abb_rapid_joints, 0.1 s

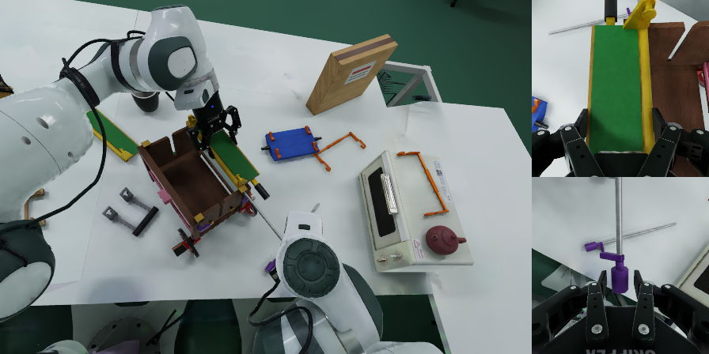R joints 7 -50 34 -150 8 107 -7, 257 -190 214, 20 -24 -95, 58 -75 31, 40. L joints -15 31 -19 -72 -21 91 117, 540 -4 220, -38 -36 -85, -61 79 -6, 73. Camera 150 11 868, 43 -18 -89, -2 -98 19
T_ROB_R: MoveAbsJ [7.4,-50.5,34.4,-150.0,8.5,106.7,-7.1], vmax, fine, tool0;
T_ROB_R: g_MoveTo 39.7;
T_ROB_L: MoveAbsJ [-15.1,31.3,-18.8,-72.1,-20.9,91.1,117.2], vmax, fine, tool0;
T_ROB_L: g_MoveTo 72.7;

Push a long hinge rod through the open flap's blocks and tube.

T_ROB_R: g_MoveTo 36.0;
T_ROB_L: g_MoveTo 32.5;
